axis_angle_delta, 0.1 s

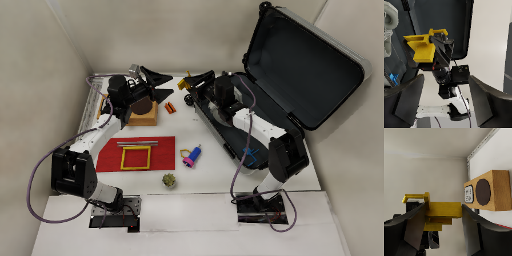R 433 -5 294, 82 55 -16, -6 -21 -98, 52. L 377 72 350, 59 -80 -1, 1 0 100, 69. Camera -180 5 950, 52 -2 -86, -2 -100 2

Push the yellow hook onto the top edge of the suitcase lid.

right position: 0.4 0.7 2.8; rotation: 0.93 -0.31 -0.22 9.4; gripper: 1.2
left position: 0.0 0.0 0.0; gripper: 6.9
